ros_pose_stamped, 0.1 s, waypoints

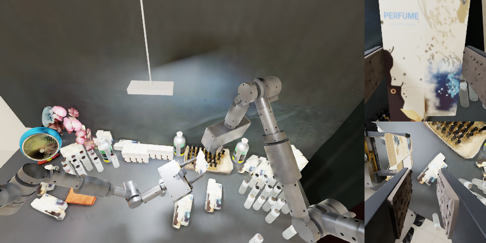R 512 -134 391, 18 10 -98, 49 -87 0, 22. L 521 -77 262, 46 -87 17, -85 -49 -20, 68. Base. Camera 83 0 912, 75 0 -66, 1 -100 1
right_pose: {position: {x: 0.5116, y: -0.1344, z: 0.3906}, orientation: {x: -0.962, y: -0.252, z: -0.101, w: 0.026}}
right_gripper: {position: 0.0221}
left_pose: {position: {x: 0.5208, y: -0.0773, z: 0.2619}, orientation: {x: 0.513, y: -0.386, z: 0.694, w: 0.326}}
left_gripper: {position: 0.0676}
base: {forward: 0.0000, left: 0.0000, turn_left: 0.000}

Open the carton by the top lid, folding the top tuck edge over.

right_pose: {position: {x: 0.5155, y: -0.0842, z: 0.3814}, orientation: {x: -0.962, y: -0.252, z: -0.104, w: 0.029}}
right_gripper: {position: 0.0128}
left_pose: {position: {x: 0.5211, y: -0.0774, z: 0.2622}, orientation: {x: 0.516, y: -0.385, z: 0.694, w: 0.322}}
left_gripper: {position: 0.0659}
